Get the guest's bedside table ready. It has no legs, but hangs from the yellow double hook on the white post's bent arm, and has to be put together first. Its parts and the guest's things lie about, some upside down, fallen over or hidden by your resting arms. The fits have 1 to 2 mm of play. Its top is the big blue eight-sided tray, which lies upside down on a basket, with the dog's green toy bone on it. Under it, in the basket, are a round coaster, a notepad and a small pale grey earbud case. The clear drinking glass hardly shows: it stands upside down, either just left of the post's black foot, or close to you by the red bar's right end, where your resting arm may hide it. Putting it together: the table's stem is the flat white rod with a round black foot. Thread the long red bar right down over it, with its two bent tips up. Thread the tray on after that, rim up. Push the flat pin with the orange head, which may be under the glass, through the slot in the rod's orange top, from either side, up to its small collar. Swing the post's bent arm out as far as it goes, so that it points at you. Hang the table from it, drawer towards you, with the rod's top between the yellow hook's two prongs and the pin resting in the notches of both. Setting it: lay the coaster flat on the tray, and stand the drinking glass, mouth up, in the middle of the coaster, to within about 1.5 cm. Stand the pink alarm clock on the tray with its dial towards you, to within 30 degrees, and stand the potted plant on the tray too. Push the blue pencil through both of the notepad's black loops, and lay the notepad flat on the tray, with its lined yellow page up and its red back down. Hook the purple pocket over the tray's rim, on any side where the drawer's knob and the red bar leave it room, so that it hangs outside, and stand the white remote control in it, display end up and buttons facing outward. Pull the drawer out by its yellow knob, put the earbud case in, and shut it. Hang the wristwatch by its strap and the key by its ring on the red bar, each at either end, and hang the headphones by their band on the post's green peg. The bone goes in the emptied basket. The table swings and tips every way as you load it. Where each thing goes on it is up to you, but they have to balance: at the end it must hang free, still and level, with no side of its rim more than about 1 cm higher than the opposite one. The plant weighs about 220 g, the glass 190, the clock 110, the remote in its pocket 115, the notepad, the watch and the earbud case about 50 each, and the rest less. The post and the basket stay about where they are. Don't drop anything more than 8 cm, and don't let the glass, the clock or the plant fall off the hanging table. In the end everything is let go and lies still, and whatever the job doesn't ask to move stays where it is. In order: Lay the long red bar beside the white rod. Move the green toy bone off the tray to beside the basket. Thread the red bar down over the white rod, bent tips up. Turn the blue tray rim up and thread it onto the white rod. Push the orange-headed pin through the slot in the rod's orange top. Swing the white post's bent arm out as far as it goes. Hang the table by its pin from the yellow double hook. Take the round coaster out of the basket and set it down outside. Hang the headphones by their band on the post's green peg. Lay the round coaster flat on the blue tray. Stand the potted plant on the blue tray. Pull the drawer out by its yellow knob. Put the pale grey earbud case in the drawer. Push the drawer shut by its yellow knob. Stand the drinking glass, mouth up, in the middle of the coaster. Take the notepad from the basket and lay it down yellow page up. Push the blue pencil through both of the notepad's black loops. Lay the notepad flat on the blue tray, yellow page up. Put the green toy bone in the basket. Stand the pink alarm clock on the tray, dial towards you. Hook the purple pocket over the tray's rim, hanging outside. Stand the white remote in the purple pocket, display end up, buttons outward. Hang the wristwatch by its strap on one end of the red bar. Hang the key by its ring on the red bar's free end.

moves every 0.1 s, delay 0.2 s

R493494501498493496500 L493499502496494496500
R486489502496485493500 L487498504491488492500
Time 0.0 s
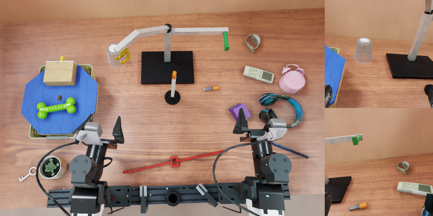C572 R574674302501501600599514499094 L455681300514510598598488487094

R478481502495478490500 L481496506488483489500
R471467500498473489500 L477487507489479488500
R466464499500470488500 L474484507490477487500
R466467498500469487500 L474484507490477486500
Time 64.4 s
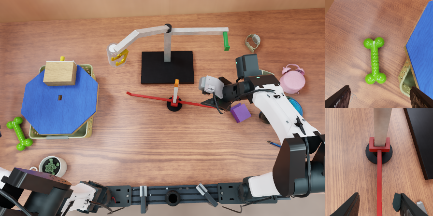C572 R536694318434574515519496598040 L369671288477584549589498546059

R481502464510492497500 L520458501518509505500
R482503471510493498500 L520455502519509507500
R481507479510494498500 L519452502519509507500
R483511482508495498500 L519452502518509507500
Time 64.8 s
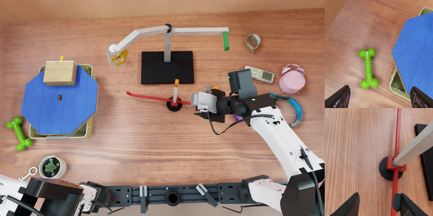C572 R527690307431569520506477597040 L374658286476574563591495540059

R483513485508495498500 L518448502519509509500
R483513489509495499500 L517443502520509511500
R484513490508496499500 L518444502519509510500
R483515492508496499500 L520443502519510510500
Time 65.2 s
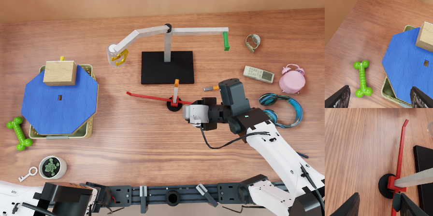C572 R520689303427564524499464593040 L378648284476563574593493536059

R482515494509496499500 L520443502520510510500
R484516495509496499500 L519445501519509511500
R482518497510496499500 L521444500519509511500
R480521499511495499500 L523443500520510511500
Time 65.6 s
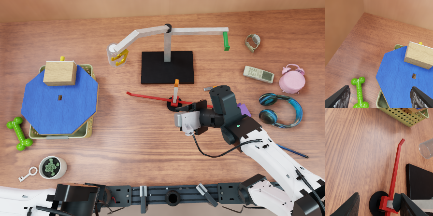C572 R512689302422556528493449586040 L381635283476549584595494531059

R485524498507496497500 L520452501517509509500
R484527499509496496500 L516467503512508507500
R478524502514494498500 L512478503507506505500
R474526504516493499506 L508485503505504504500
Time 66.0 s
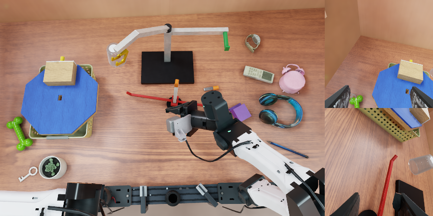C572 R503689303417546530490434574040 L385621282477533592597496525059

R474530504516493498506 L507486502504503504500
R474531504516494498500 L506488501503503504500
R473530505517494499500 L506488501503503504500
R473529506517494500500 L505490501502502504500
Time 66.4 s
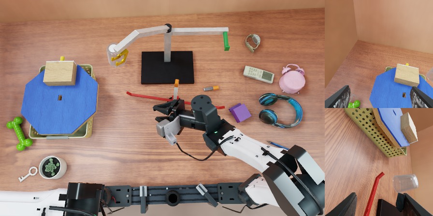C572 R492690305410533530489418556045 L386620282479531593597496524059

R472527508518494501500 L504494501502502502500
R469522510519494502500 L502496500
R466517512520494504500 L500498500
R464516511521494505500
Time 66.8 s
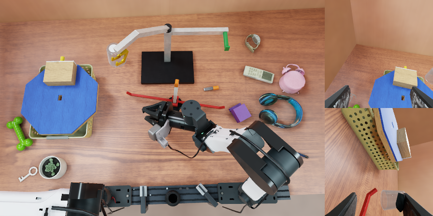C572 R482695307406520528490407536045 L388618282480528594598498522059

R464518509520494505500 L499502500
R462518508518494504500 L498502500
R462517508514495503500 L499502500
R466514507512497503500 L499502500
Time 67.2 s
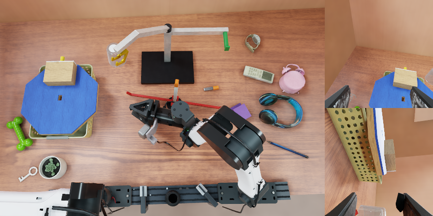C572 R470697311403505524498401513045 L388617282480527594598499521059

R477512504508498502500 L498502500
R481513503504500499500 L499502500
R483512504 L499502500
R482512504 L499502500
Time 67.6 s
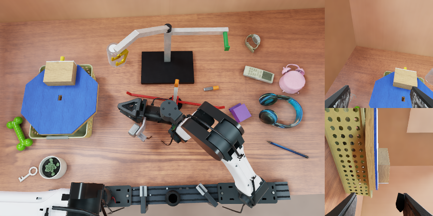C572 R461698313402498519502400502045 L388617282480527594598499521059

R484515504 L499502500
R487517505499502498500 L499502500
R488517506499503498500 L499502500
R489517506499503497500 L499502500
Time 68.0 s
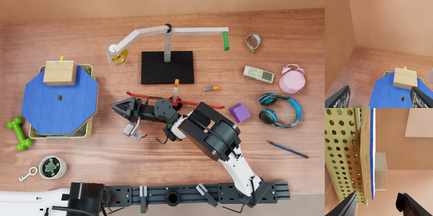C572 R456697313401497517503400500045 L388617282480527594598499521059

R489516506499504497500 L499502500
R490515506499504497500
R493516506498504497500
R495517506498504497500
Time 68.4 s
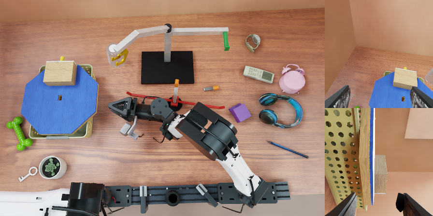C572 R453696313401496516503400499045 L388617282480527594598499521059

R497517506498504497500
R497518506498504497500
R497518505498504497500
R497518505498504497500
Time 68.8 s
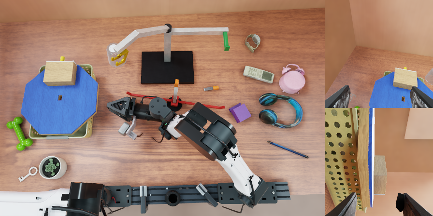C572 R453696313401496516504400499045 L388617282480527594598499521059

R499514504499504498500
R499507503500503499500
R499501502
R499499501
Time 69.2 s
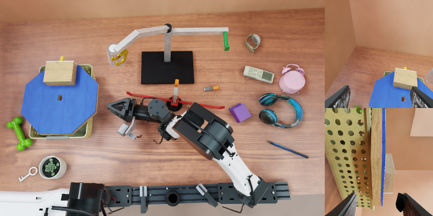C572 R452701314402499519501400501045 L388617282480527594598499521059

hold
hold
hold
hold
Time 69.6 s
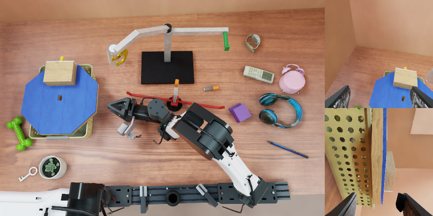C572 R452701315402499520501400501045 L387617282480528594598499521059

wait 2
R488500500
R477500501
R479500501
R481500502
R483501505
R483500505
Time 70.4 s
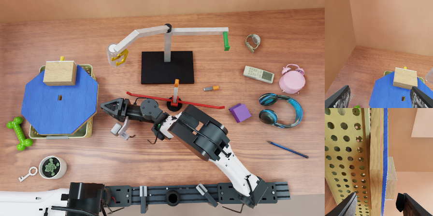C572 R445701314402499519501400501045 L387617282480528594598499521059

R487499503
R490500503
R491501504
R492501504
